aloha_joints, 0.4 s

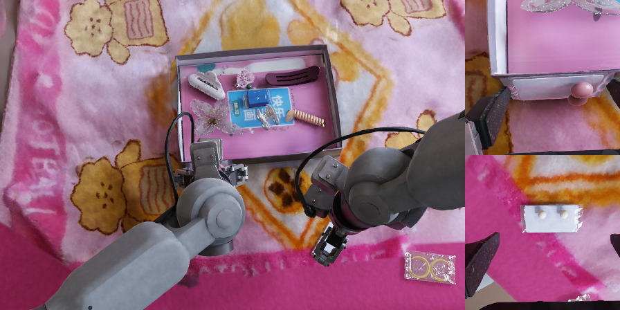R joints 40 73 -119 110 119 -26 20, 314 -90 65, 0 0 -100, 86 -51 0, 100. L joints 49 -59 21 -102 -81 26 -66, 444 138 19, 48 6 -88, 12 -99 0, 85. Camera 99 85 1055, 34 1 -94, 3 -100 0
[0.849, -1.023, 0.367, -1.780, -1.420, 0.451, -1.151, 0.85, 0.691, 1.282, -2.076, 1.919, 2.069, -0.458, 0.358, 1.00]

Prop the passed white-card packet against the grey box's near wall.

[0.848, -1.020, 0.369, -1.781, -1.420, 0.451, -1.151, 1.00, 0.621, 1.301, -2.090, 1.864, 2.041, -0.429, 0.356, 1.00]
